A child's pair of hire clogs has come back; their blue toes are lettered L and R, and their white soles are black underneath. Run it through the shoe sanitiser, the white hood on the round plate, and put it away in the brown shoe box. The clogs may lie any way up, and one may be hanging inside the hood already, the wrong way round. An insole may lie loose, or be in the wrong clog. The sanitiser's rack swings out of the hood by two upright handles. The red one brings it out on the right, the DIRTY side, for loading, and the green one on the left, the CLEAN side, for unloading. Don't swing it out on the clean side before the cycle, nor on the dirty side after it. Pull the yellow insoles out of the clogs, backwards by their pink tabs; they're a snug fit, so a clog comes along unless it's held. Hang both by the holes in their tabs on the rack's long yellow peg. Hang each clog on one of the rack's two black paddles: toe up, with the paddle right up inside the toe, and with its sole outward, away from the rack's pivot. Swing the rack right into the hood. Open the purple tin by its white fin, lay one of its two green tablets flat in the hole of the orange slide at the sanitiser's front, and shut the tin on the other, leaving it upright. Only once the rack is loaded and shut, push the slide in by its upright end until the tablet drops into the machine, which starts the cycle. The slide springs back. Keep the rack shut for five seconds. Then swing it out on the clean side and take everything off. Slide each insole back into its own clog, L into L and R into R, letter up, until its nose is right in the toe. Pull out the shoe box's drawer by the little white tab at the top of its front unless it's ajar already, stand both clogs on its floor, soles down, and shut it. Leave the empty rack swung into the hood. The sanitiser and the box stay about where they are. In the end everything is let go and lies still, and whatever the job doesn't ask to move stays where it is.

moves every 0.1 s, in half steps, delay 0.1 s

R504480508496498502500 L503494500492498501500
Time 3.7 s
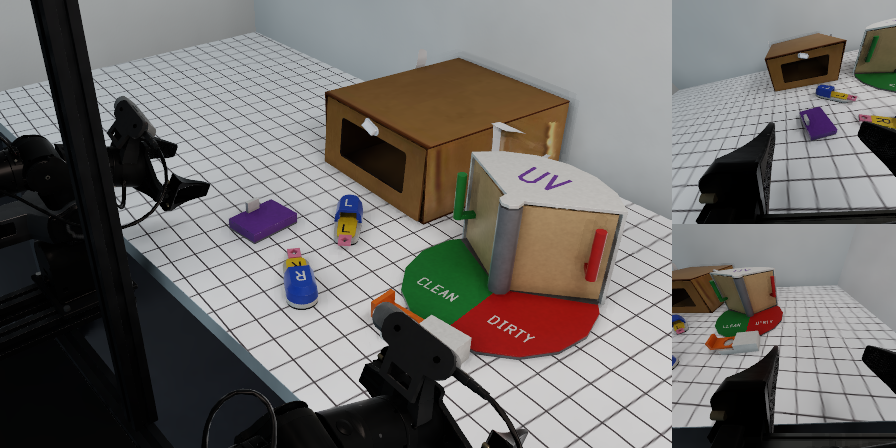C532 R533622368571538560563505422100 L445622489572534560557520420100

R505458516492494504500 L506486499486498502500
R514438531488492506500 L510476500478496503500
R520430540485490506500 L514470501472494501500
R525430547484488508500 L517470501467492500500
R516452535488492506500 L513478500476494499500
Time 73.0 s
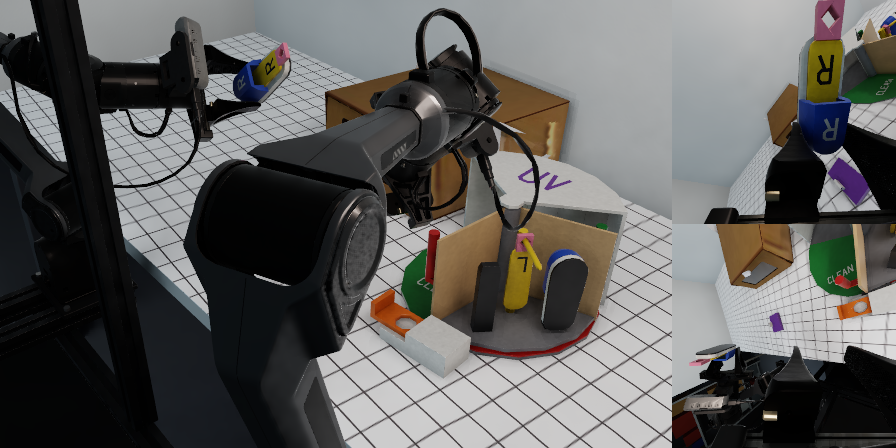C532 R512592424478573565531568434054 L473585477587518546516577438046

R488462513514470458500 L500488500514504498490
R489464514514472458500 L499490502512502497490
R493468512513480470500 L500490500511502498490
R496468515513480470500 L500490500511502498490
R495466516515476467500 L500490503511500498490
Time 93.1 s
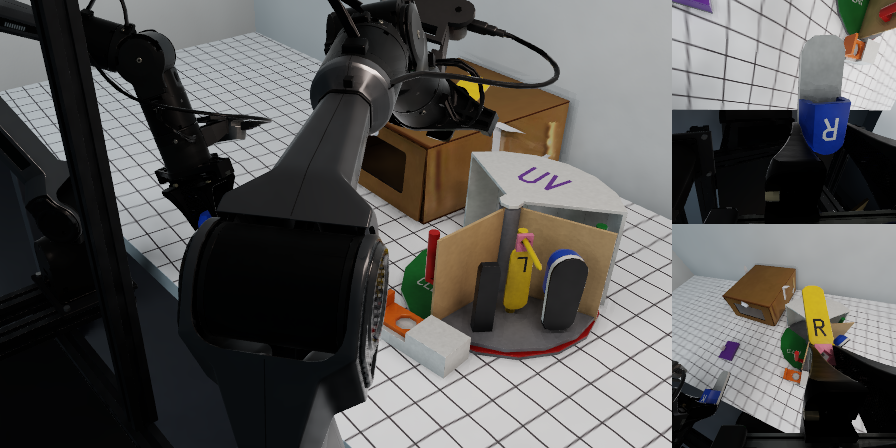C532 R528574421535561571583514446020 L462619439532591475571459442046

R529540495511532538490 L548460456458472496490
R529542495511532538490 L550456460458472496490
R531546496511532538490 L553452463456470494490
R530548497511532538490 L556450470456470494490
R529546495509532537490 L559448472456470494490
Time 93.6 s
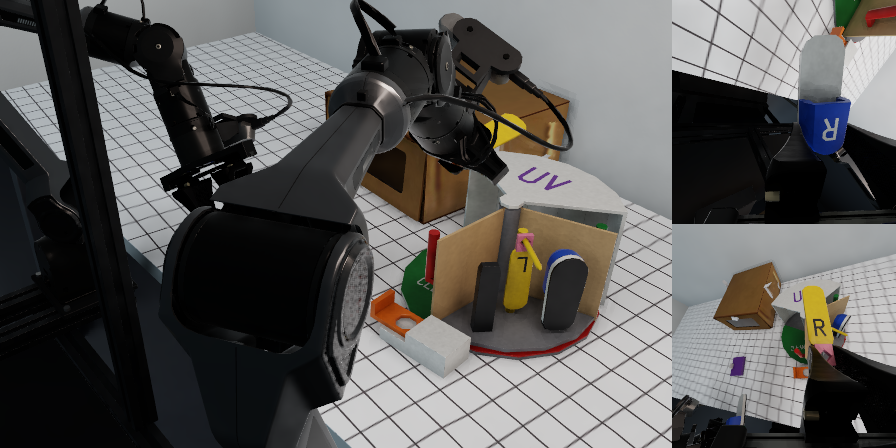C532 R534582419535566567562537431020 L469612430536582456580448470046

R529546495509534537490 L560444478456470494490
R530546493509534537490 L562442482456468494490
R530546493509534537490 L562438487456468494490
R529546492509534537490 L564436491458468493490
R527546491511534536490 L565436497458468493490
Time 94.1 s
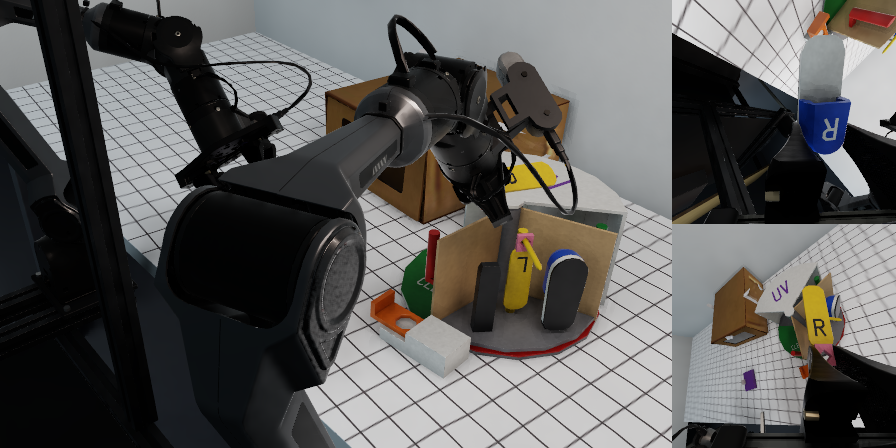C532 R540590417534571562532553422020 L479603425546567442583445501046

R527544491511534536490 L564434501458468493490
R527544491511536536490 L566434510458468493490
R527544491509536537490 L565432514458468493490
R526544489509536537490 L565430520458468493490
R524544488508534536490 L565430524458468493490
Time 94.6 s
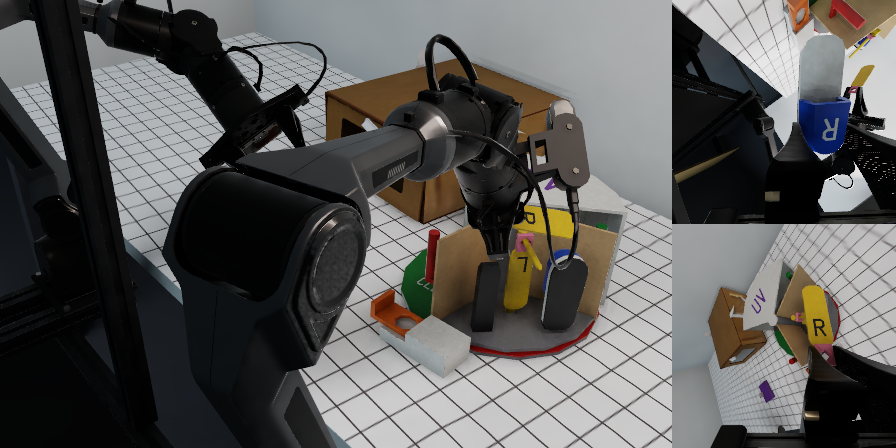C532 R546598414530575558498562421020 L489593425559549435579449533046

R522544487508534536490 L556438525465474493490
R522542487509534537490 L546448522472478494490
R520542487508536539490 L529466517484484495490
R517542488508536539490 L520478513491490496490
R515544487507534540490 L514484511495492496490
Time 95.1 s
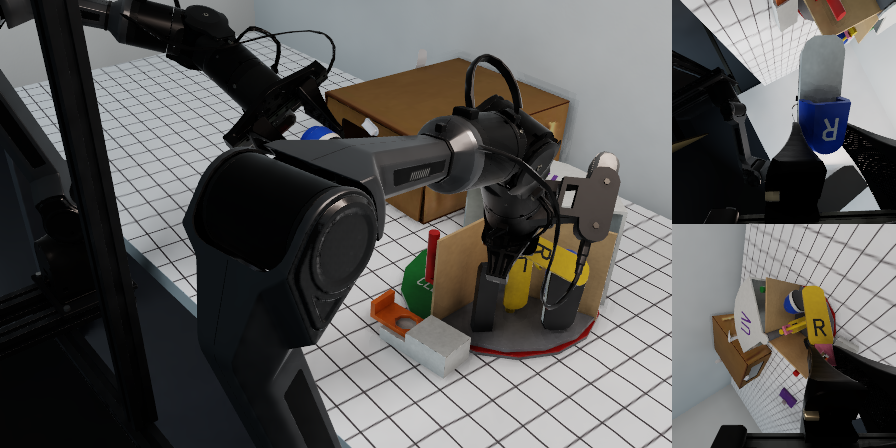C532 R551605412526578556464562430020 L497584428568536436573455552046

R512544487507532540490 L513486510497494498490
R511542488508532542490 L511486508498494496490
R508540489508532542490 L511486508498496496490
R508538489508532542490 L510488507498496496490
R507538490510532543490 L510488507498496496490
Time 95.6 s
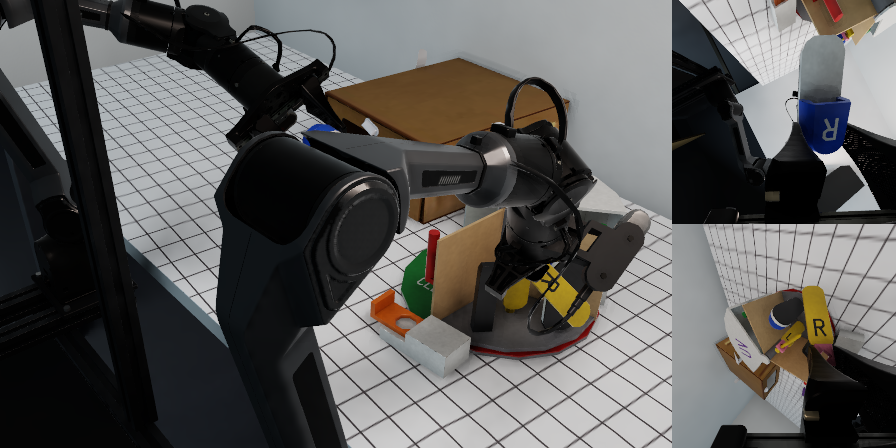C532 R555611410519581556435553446020 L498584428569535437572456554046

R508534493510532543490 L509488504498496496490
R506532495512530544490 L509488504498496496490
R505528496512530544490 L510488507498496496490
R506524499513528545490 L510488507498496496490
R506520502513528545490 L508488506498496496490
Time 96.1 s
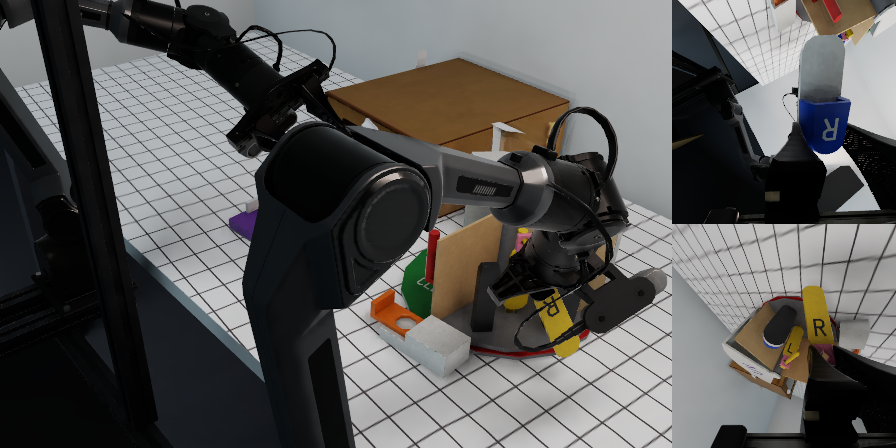C532 R558617409509580559413535466020 L498584429569535437572456554046

R506516505516528545490 L509488504498496496490
R507508508517526543490 L509488504498496496490
R510504510519524545490 L509488504498496496490
R509500514518520539490 L509488504498496496490
R505500516516516532490 L509488504498496496490
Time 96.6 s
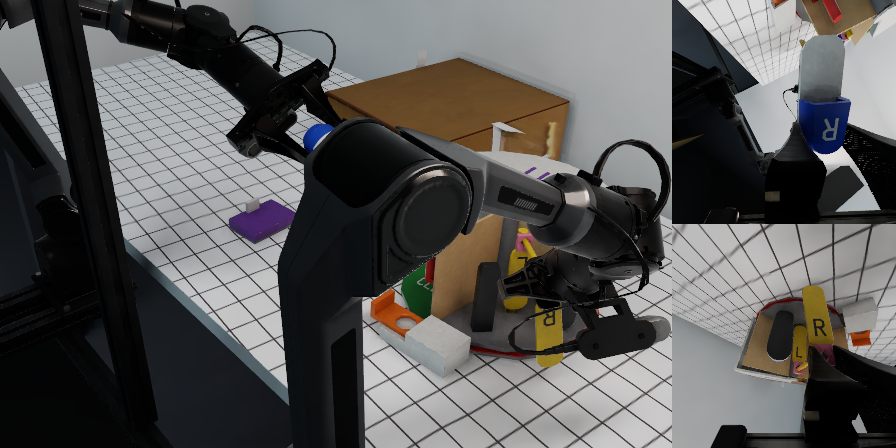C532 R561619409499575566402511486020 L498584429569535437572456554046

R502498517512512524490 L508490506
R499498517508508516490 L505492504
R497498518506504509490 L503496502
R495498519504502505490 L503498502
R495500516 L503498502
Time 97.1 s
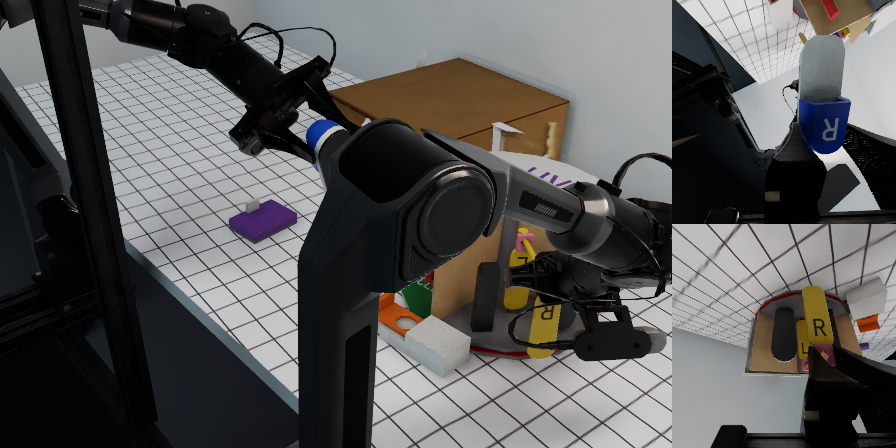C532 R562619412496571570400501493020 L499583429570534437571456555046

R496500512
R498500509
R501502506
R501502506
R501502506
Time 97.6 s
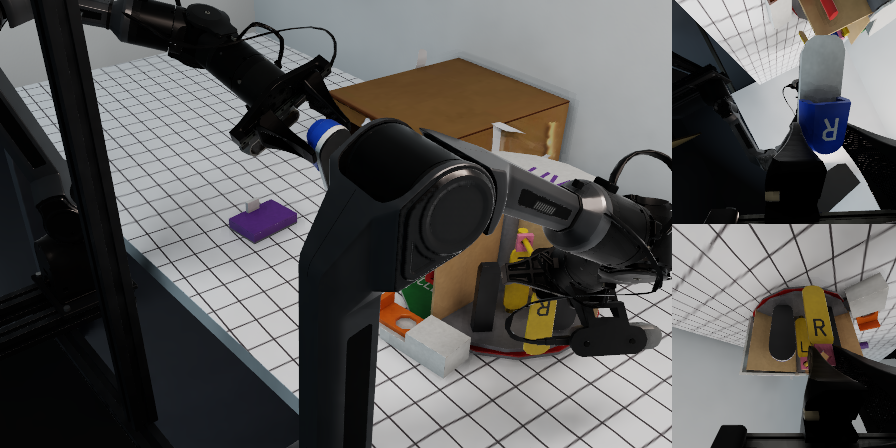C532 R561619413495571570400501492020 L499583429570534437571456555046

R501500506
R499500504
R499500504
R499500504
hold
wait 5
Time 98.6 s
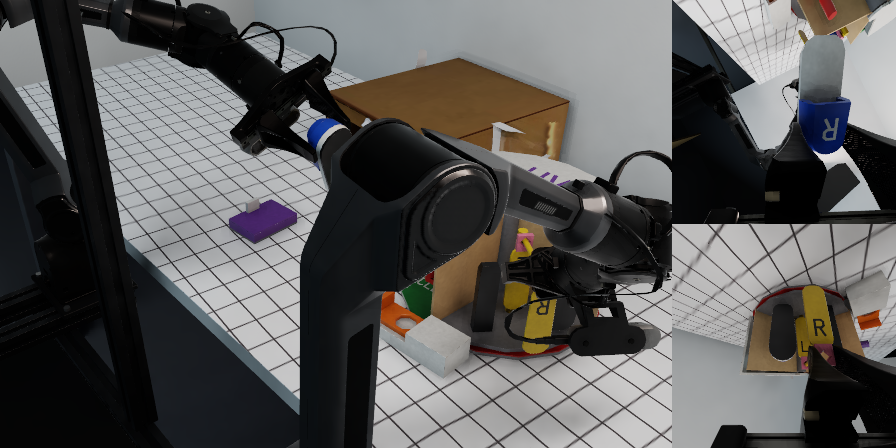C532 R561619414495570571400500493020 L499583429570534438570455555046

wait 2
R499500502
R499500504502504501490
R498500509
R499500512
R496502512
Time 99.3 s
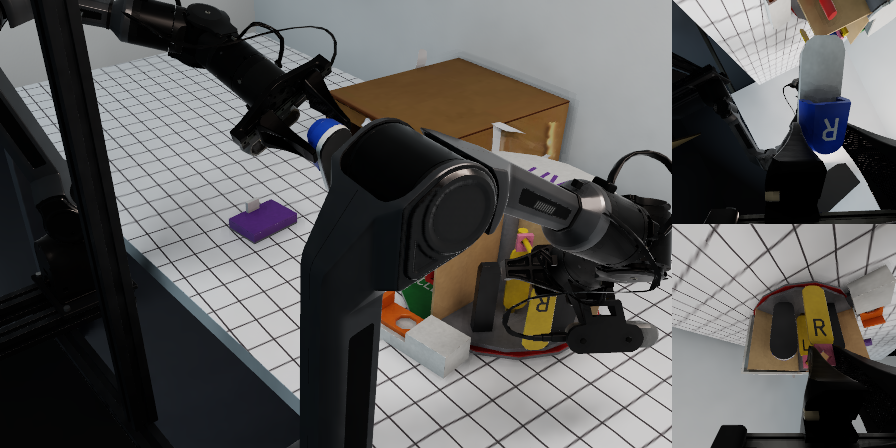C532 R561619415496570571400500495020 L499583429570534438570455555046

R496502512
R499500514
R499500514
R502500514
R500500513
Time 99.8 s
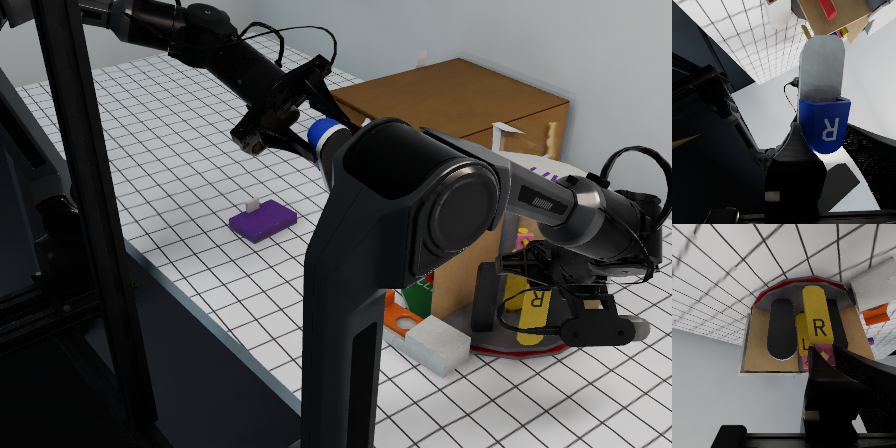C532 R561619418496570571400499495020 L499583429570534438570455555046

R500498513
R499498514
R501498516
R501500516
R502500511
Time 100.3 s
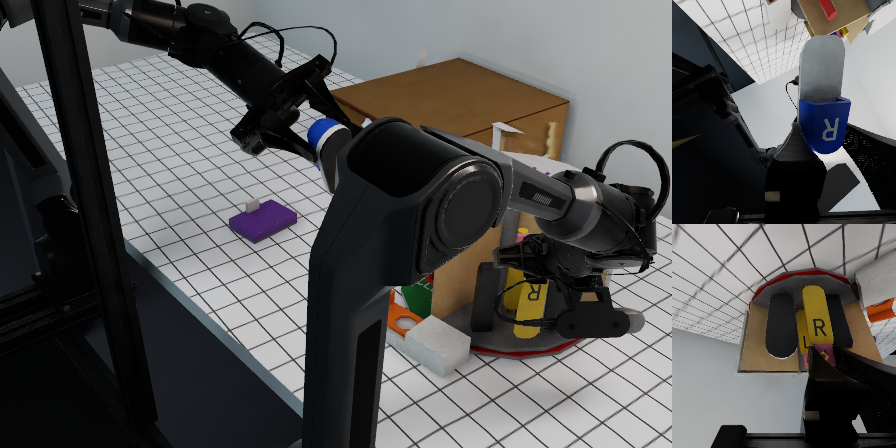C532 R560619421496570571400499495020 L499583429570534438570455555046

R500500507
R499500504
hold
hold
hold
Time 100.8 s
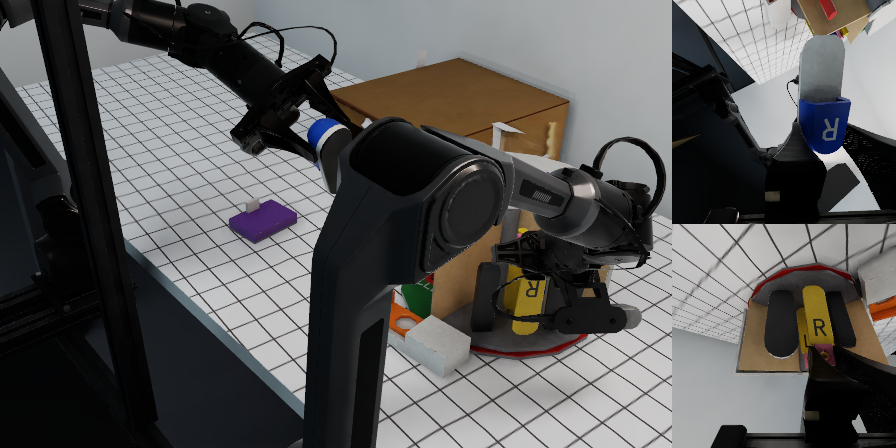C532 R560619422496570571400499495020 L499583429570534438570455555046

hold
R501500506
R502500511
R500500523
R500500530498498499490
R499500534
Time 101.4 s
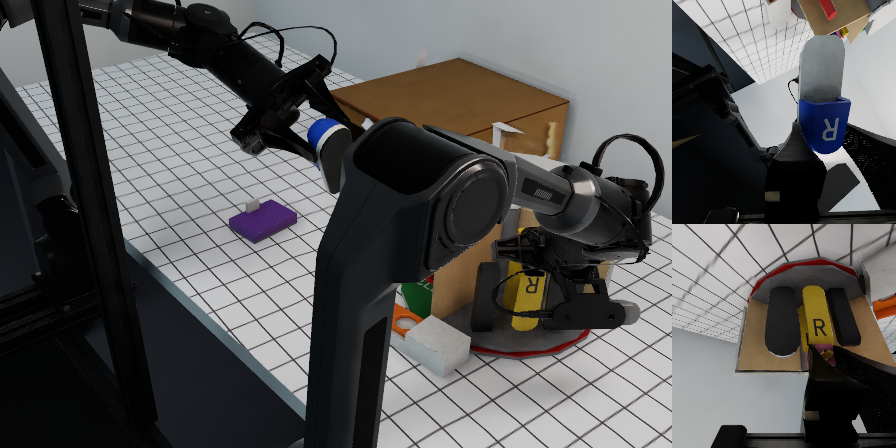C532 R561619425496570572400499495020 L499583429570534438570455555046

R499500534
R499502527
R500500520498498499490
R500502510
hold
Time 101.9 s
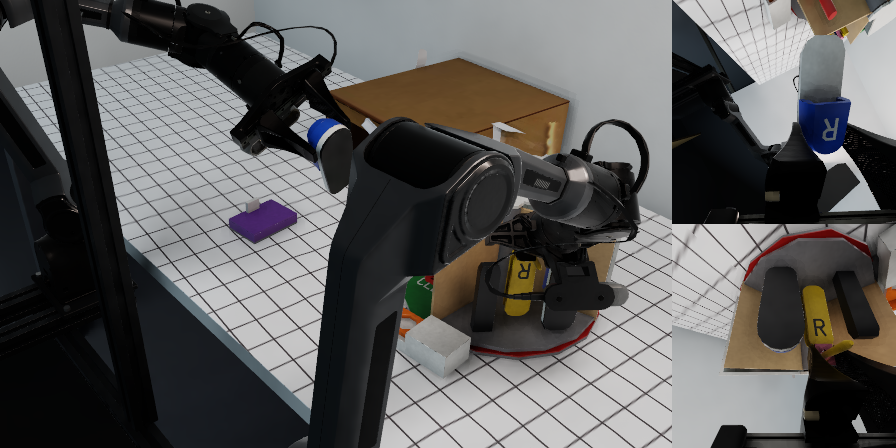C532 R560619432495570571400498494020 L499583429570534438570455555046

R501502498498498499514
R501500498498498499513
R500500497498498499510
R501502496
R501502496
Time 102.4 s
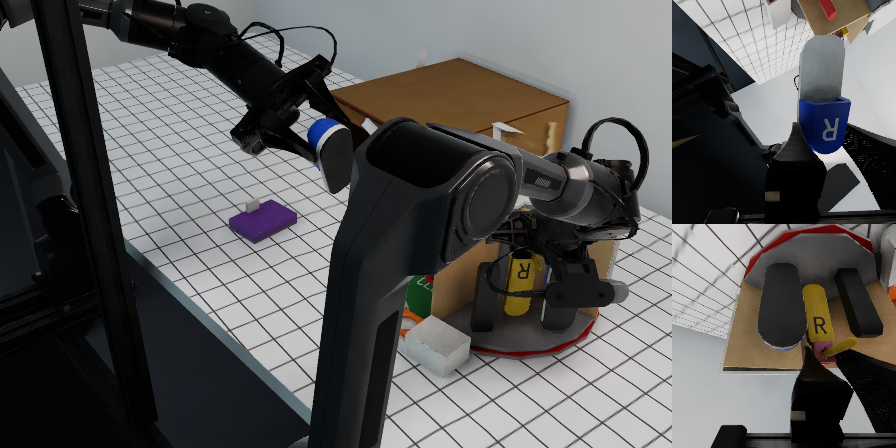C532 R560619432495570571400499493031 L499583429570534438570455555046

R501502496
R501502496
R501502496
R502494487
R501484478
R502468464
R500454454
R479452464504492498500
R459456481508484496500
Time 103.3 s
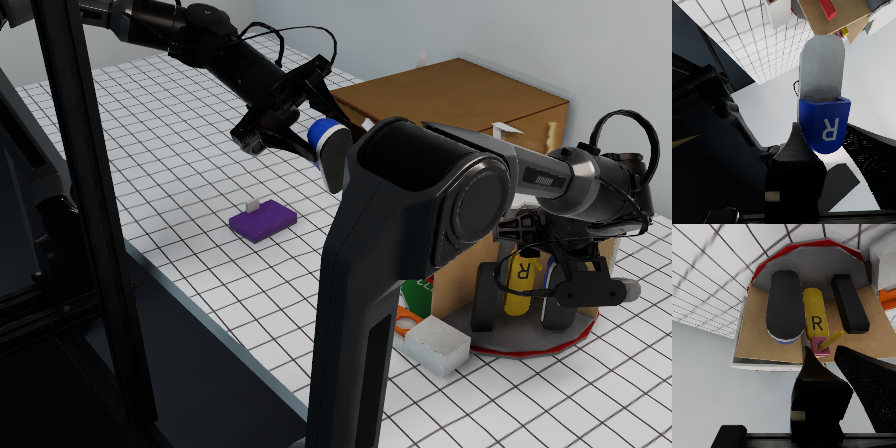C532 R561615428495570571400500494031 L499583429571534438570455555046

R434460495512476494507
R419462504516470492507
R424466507516472492500
R418464508517470491508
R414462507517468491508
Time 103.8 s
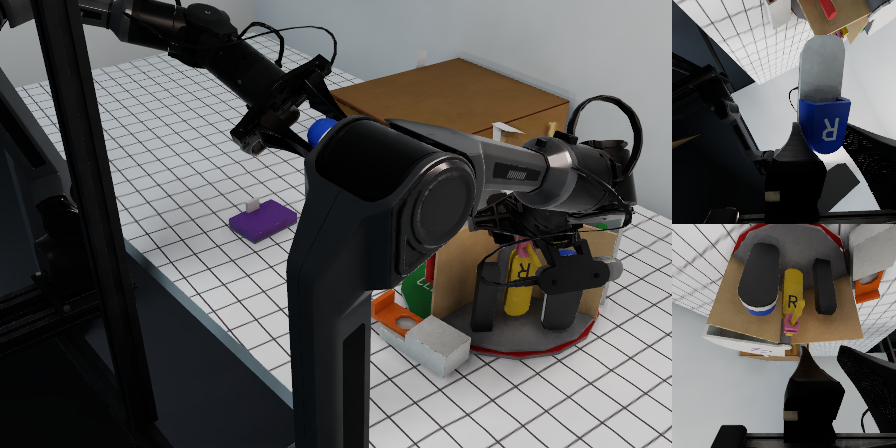C532 R550607427488565575402506480040 L499583429571534438570455555046

R424466505516472492500
R422464503519470492508
R417462500520468490508
R426468499519472492500
R422466496520472490508
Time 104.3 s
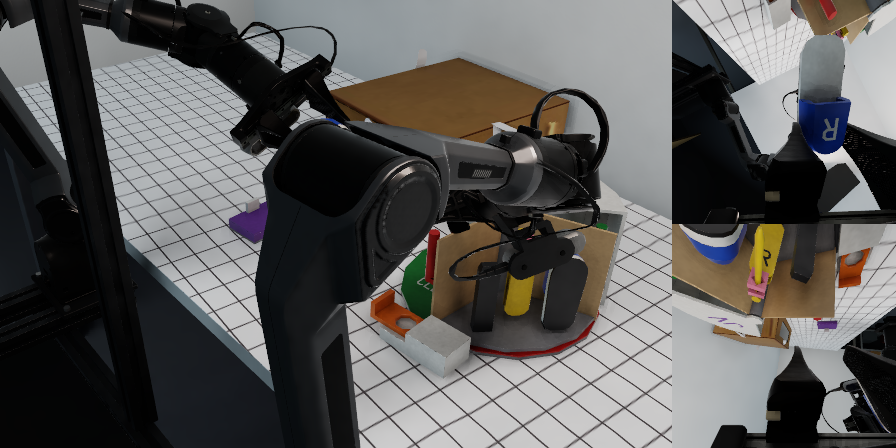C532 R536601428478557579408516463053 L499583429571534438570455555046

R416464494523472490508
R428466493522474491500
R424464490523474490500
R418462488526472489500
R431468488522476491500
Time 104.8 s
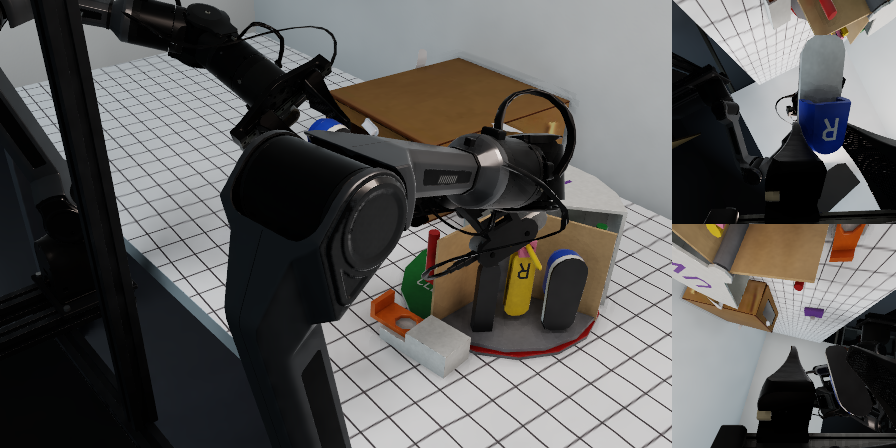C532 R523594428469548582417528452060 L499583429571534438570455555046

R434470488522476491500
R440472487519480492500
R444474485519480492500
R452478486516484495500
R459486494514486495500
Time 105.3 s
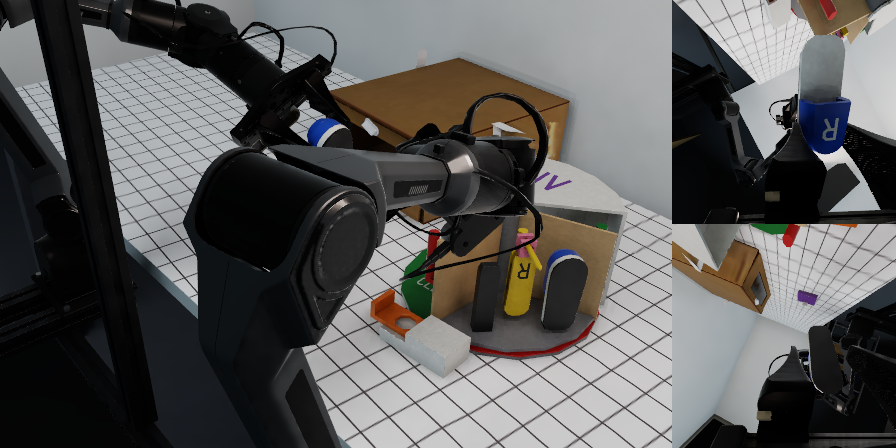C532 R512589426461540583426539446060 L499583429571534438570455555046

R464490501510490497500
R469494504510492497500
R479494504507494498500
R485498506506498499500
R488500509
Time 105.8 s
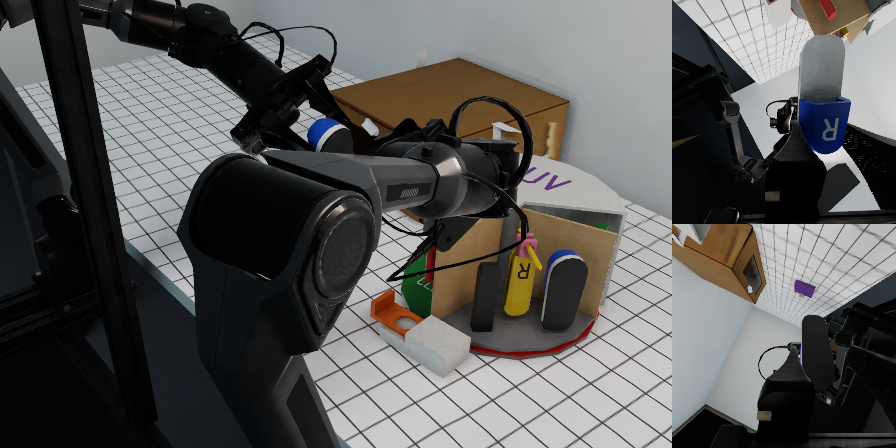C532 R506588427457537582429543443060 L499583429571534438570455555046

R489502512
R492504511
R494506508
R498506503
R499504502
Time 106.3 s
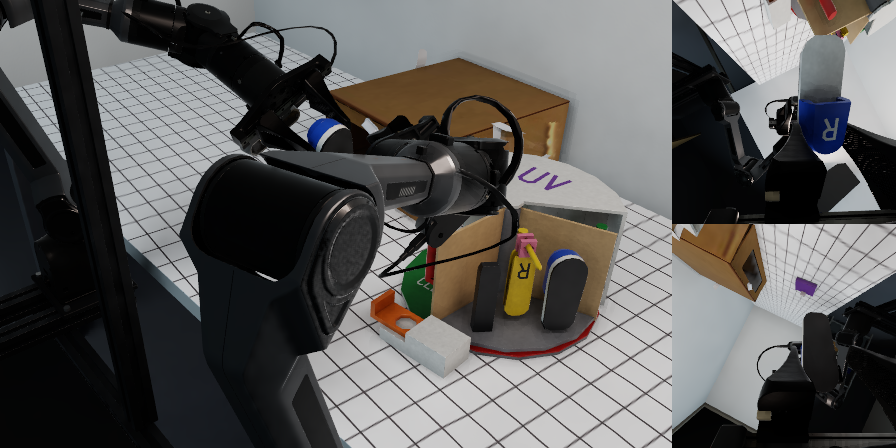C532 R505588428457536583430544444060 L499583429571534438570455555046

R497504500
R497504500
R499504502
R497504500
R498504499
R498504499
R500504500
R497504500
R497504500
R498504499
R496508505
R493512510502500504500
R485518519501500508500
R481522525500500510500
R485518519501500508500
R487516518
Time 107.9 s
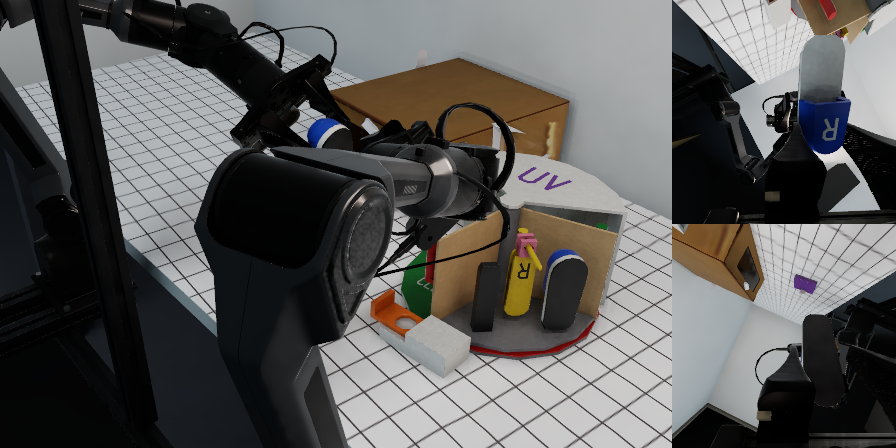C532 R502590432455534583428541444060 L499583429571534438570455555046

R487514518
R489512517
R491512516
R492510514
R492508514
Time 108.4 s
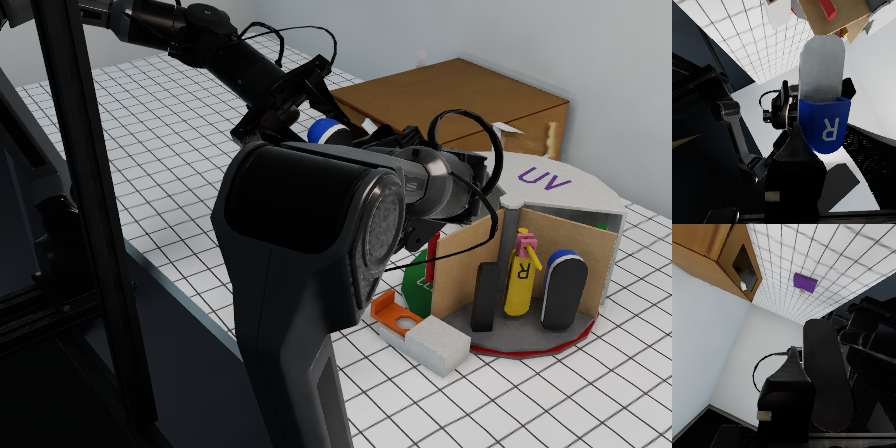C532 R500593435455534583427540444060 L499583429571534438570455555046

R494504511
R494502511
R494502511
R496500509
R498498506
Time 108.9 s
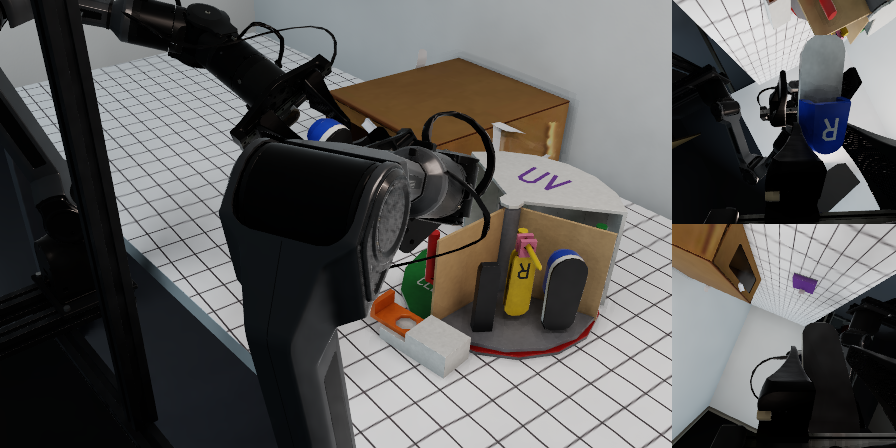C532 R499594437455534582427539444060 L499583429571534438570455555046

R500496503
R500496503
R500496503503500500460
R500496503503500500460
R499498502503498500460
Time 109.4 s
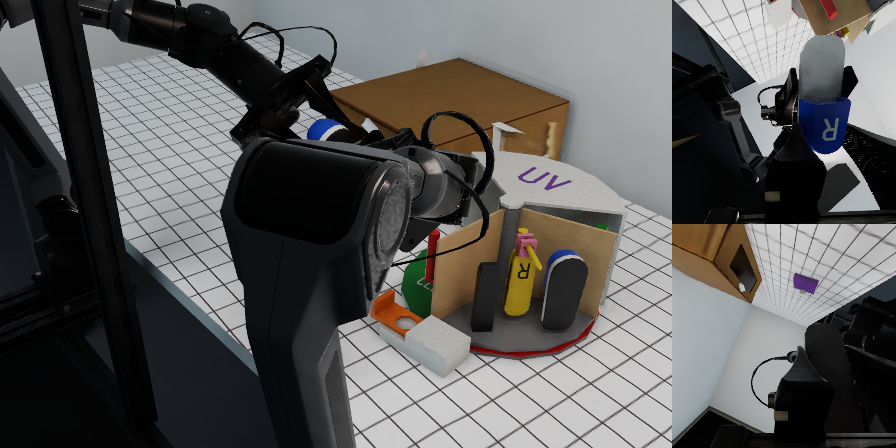C532 R499594437455534583427539444044 L499583429570534437571456555046

R496498499502498501460
R496498499502498501460
R494500501502498501460
R496498499
R496498499
R497498500
R496498499
R496498499
R496498499
R496498499
R496498499
R496498499
R497500500
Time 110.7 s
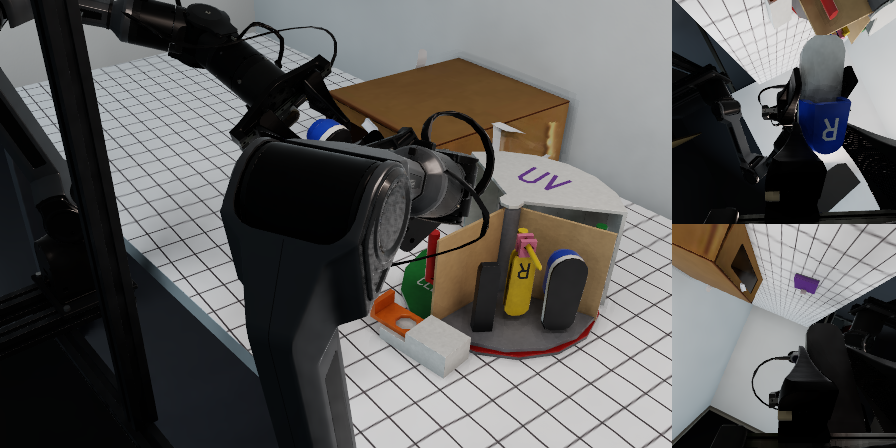C532 R499594438456534583427540445043 L499583429570534437571456555046

R496500499
R496498499
R496500499
R496500499
R496500499 L498500499500500500516
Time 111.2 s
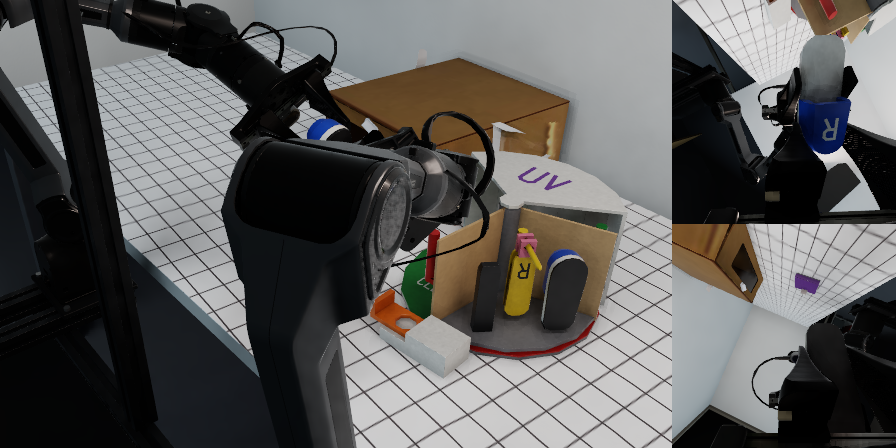C532 R499594438456534583427540445043 L499583429570534437570455555046

R496500499 L498500499500500500516
R496500499 L498500499500500500513
R497498498
hold
hold
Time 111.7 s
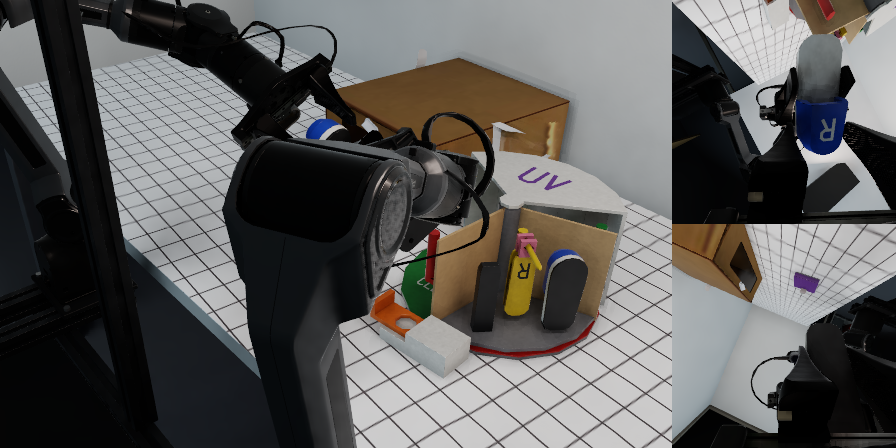C532 R499594438455533583427539444043 L500583430571534438570455556061

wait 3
L491498506
L485494513
L471490525
L457488533
L458494528
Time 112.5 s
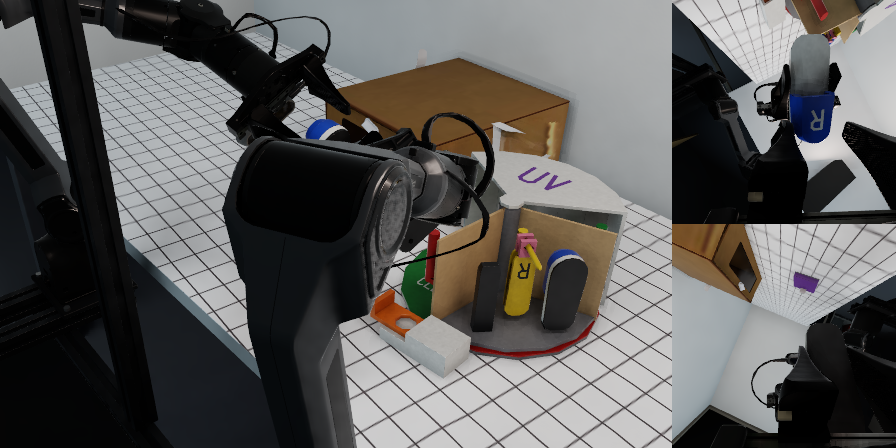C532 R499594438455533583427539444043 L497580433572532439568454557061

L463498522
L482518527503500510500
L496536535506496512500
R508504493497504500490 L506554548509494517500
R517510485494508501490 L511568558511492521500
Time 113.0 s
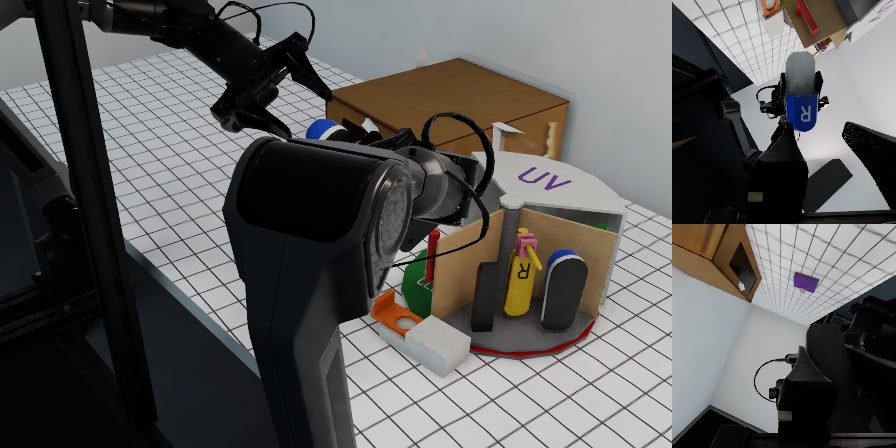C532 R499594438455533583427539444043 L493580439573535440568455557061

R522516481493510502490 L512572564513492522500
R536526472489518502490 L508572566513492522500
R548532466486524502490 L504570568513492522500
R555536461483528502490 L501568568513494522500
R561538463483530502490 L498566569512494524500
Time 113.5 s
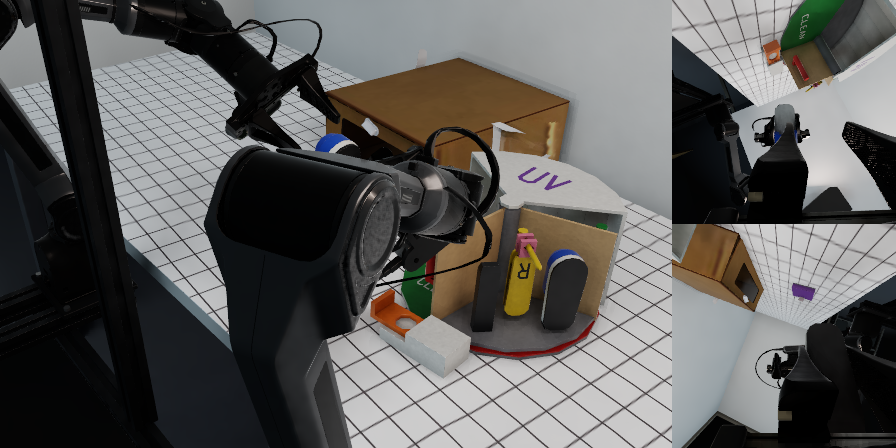C532 R503598432461537584422535448043 L495593452571549449570460560061

R561538466483530502490 L492564570510494523500
R561536466483530502490 L491564568510494523500
R563536470483530502490 L484564568510494523492
R566536472485532503490 L479564567507494523492
R568534476485532503490 L476562567507496523500
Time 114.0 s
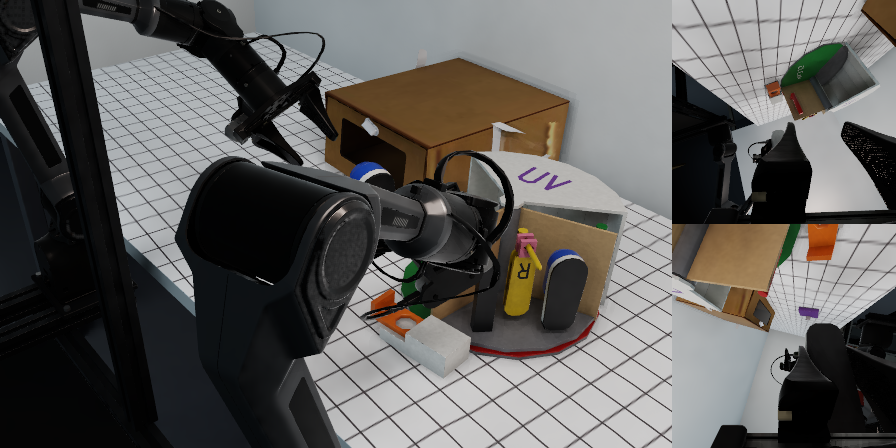C532 R513605425475545586412527460043 L494605466566563458571467562056

R573534480484530505490 L472562567506496525495
R576536483482530507490 L468562566506496525495
R578538487483530509490 L466562565505496524500
R583540490483528512490 L460560563503496525495
R590540493483528512490 L457560560502496524495
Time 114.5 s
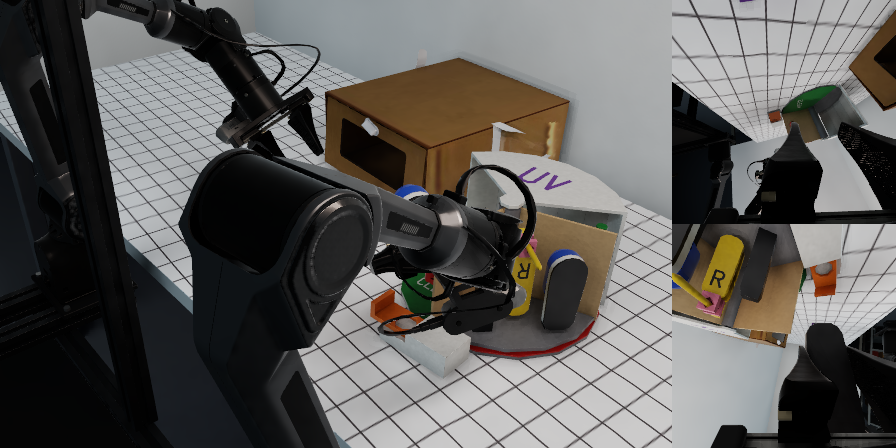C532 R525611421488553584405518474043 L489617480557574464572476565048

R590540493485526513490 L454558558502496524500
R589542492486524515490 L449558557502498524500
R587544491485522516490 L445556556499498524500
R582544492487520518490 L442556554499498524500
R560534498489514514490 L441554548497498523500
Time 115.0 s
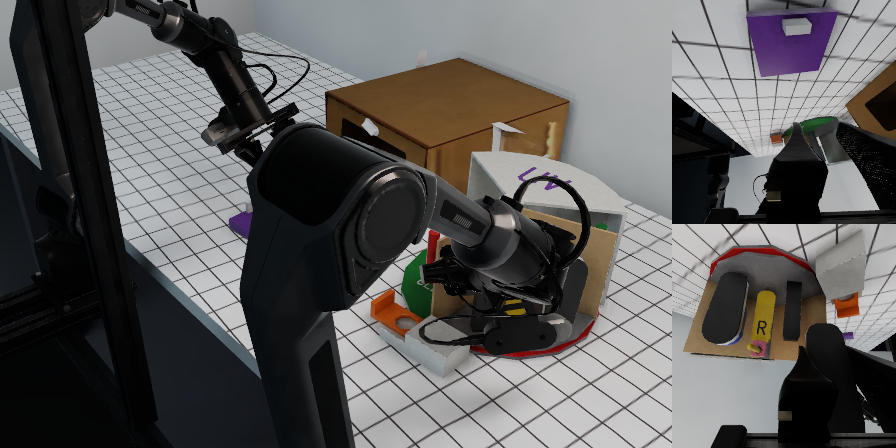C532 R542619419495560580401506489043 L480627492547582467572486568045

R540524503494510511490 L444548540497500523500
R526516505495506506490 L447542533497500520500
R522512504496506505490 L455534526497500518500
R518510503 L465526519496500512500
R514510511 L470522513496500509500
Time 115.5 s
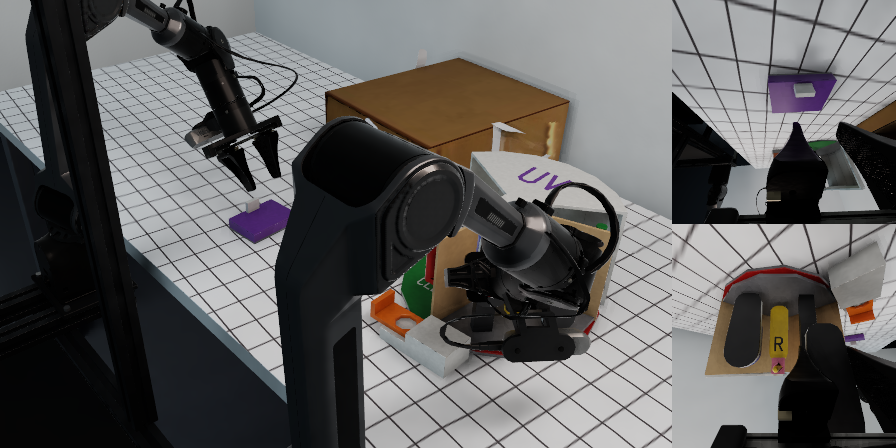C532 R547623420495562578400500494043 L471635500538587468571495570045

R512510517 L473520509496502509500
R511510521 L474518508496502509500
R511510521 L474516508496502509500
R511510521 L477514507497502508500
R513512520 L482512504498502506500
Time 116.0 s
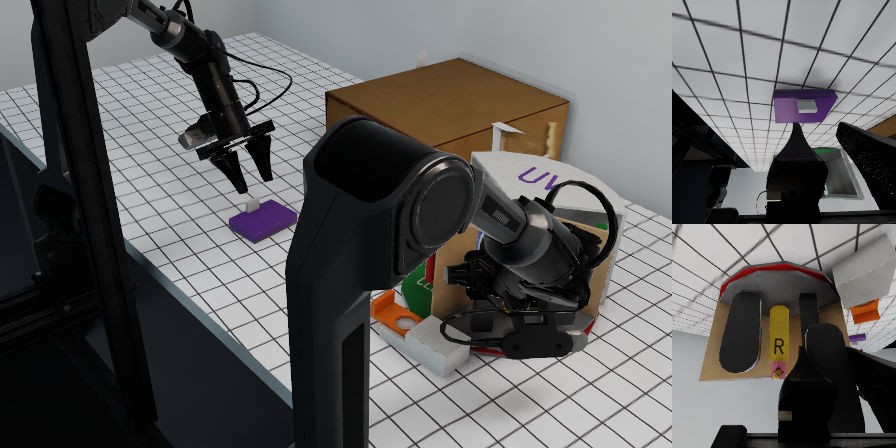C532 R547624423494563578400499493043 L467638503535588467570499571045

R512514517 L487510500496502505500
R513512512 L490508500
R514510508 L490508500
R514506505 L490506500
R515506504 L491506498
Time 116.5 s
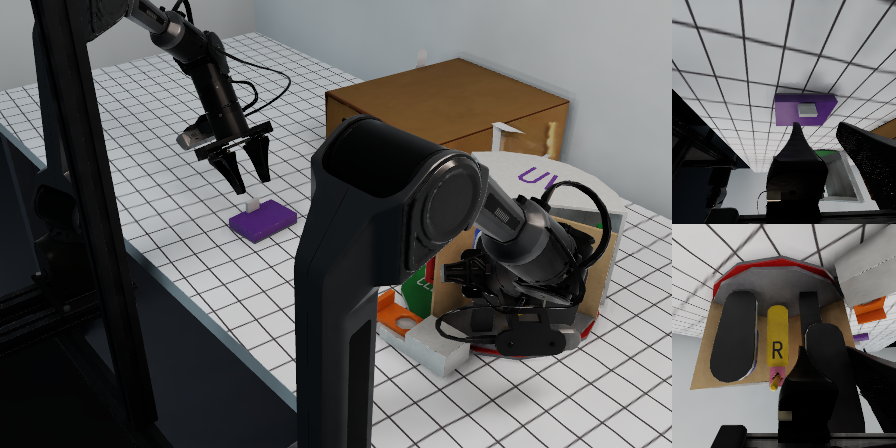C532 R547626425494563578400497494043 L466639503534588467570499571045

R515504504 L491506498
R515504504 L490506497
R513504502 L491506498
R513506502 L491506498
R513506502 L490506497
R513506502 L490506497
R513506502 L490506497
R513506502 L491506498
R513506502 L491506498
R513506502 L491504498
R510504503 L493504500
R506500502 L494504498
L494504498
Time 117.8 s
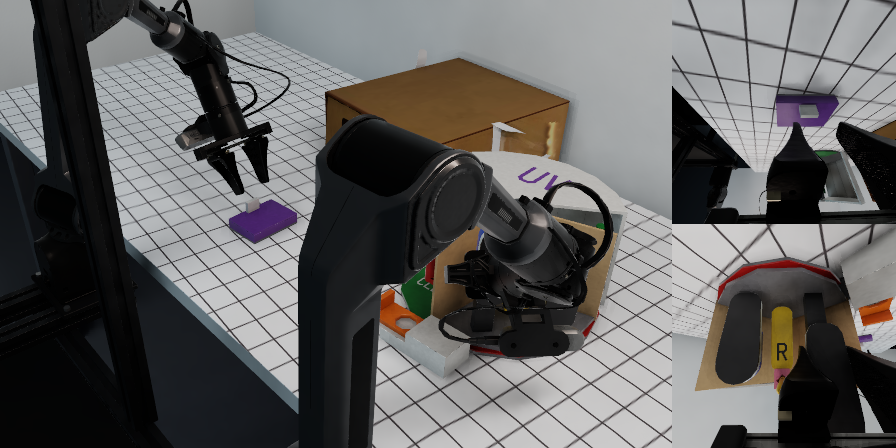C532 R548626425496563577400499495043 L466639503534588467570500571045

L494504498
L496504499
L496504499
L496502499
L496502499
L496502499
L496502499
L496502499
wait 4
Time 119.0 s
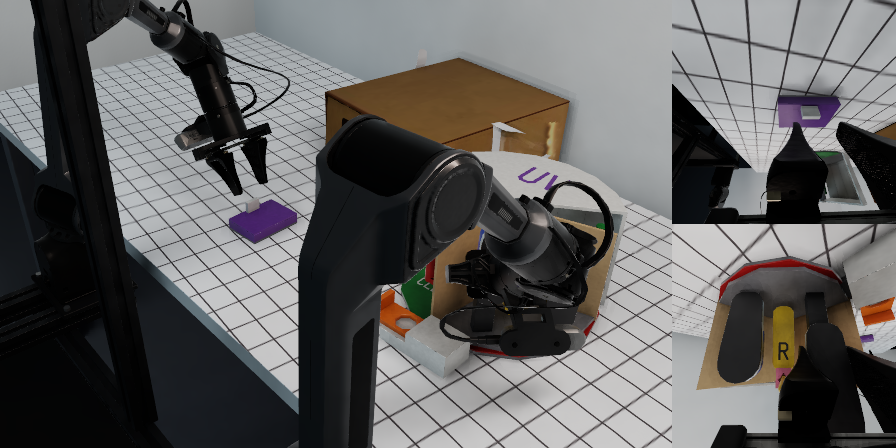C532 R549626425496563577400499496043 L465639503533588466571501571045

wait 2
R500504500501498498506 L502504501
R499506502 L502506501502502501500
R498512503 L503514500503504500500
R496516505 L503518500
R496522502 L506522499503504500500
R496526499 L505526496503504500500
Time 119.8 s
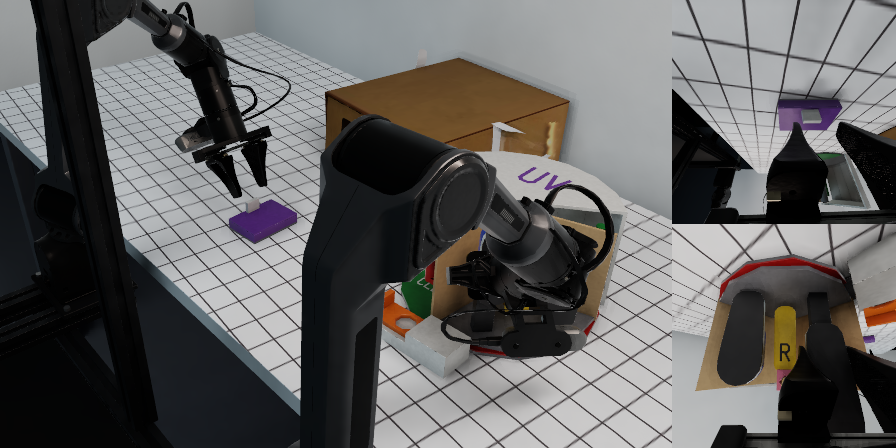C532 R549627426496563578400500495043 L465641503532588466572501569045

R495534496 L508526493
R495540496 L510524490
R495546496 L511524488
R498550496 L514522488
R498544496 L513520490
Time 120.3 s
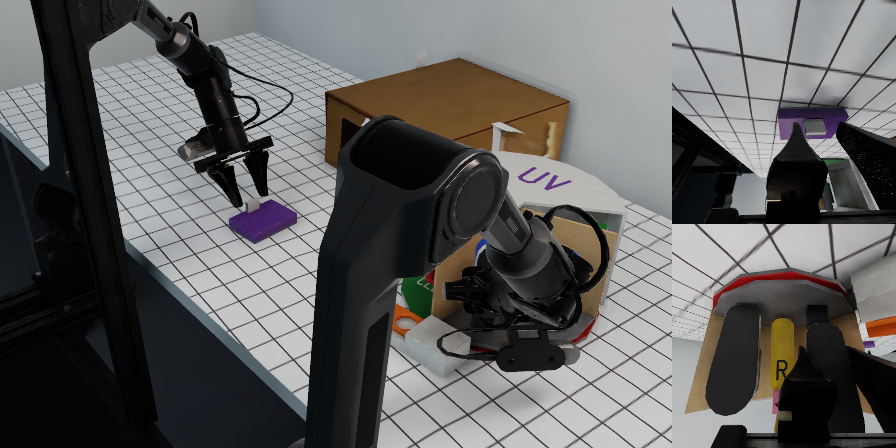C532 R548634427496563578400500494043 L465645503531589466573501568045

R498536496 L512516491
R496522495 L508510493
R496512495 L506506495
R495508496 L506504495498498499495
R495508496 L506504495498498499495
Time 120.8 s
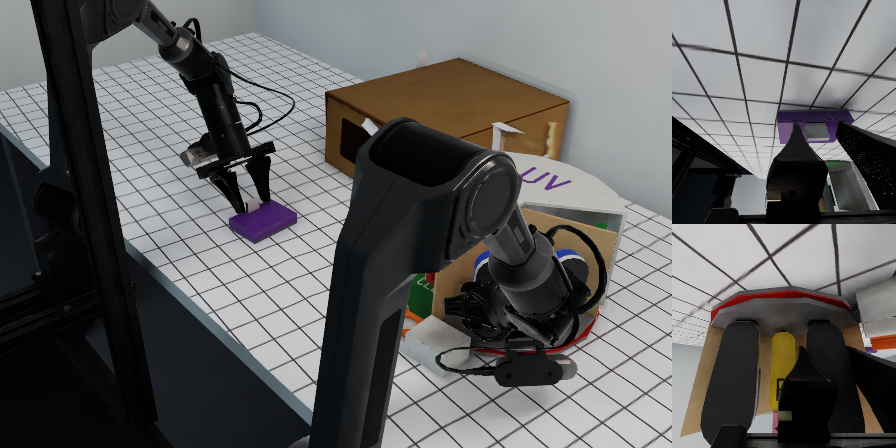C532 R549638427496563578400500495043 L466647502531589466574501568044

R495508496 L506504495498498499492
R496508495 L506502495500498500492
R496506495 L506502495501498498492
R495506496 L506502495501498498492
R495504496 L505502496501498498492
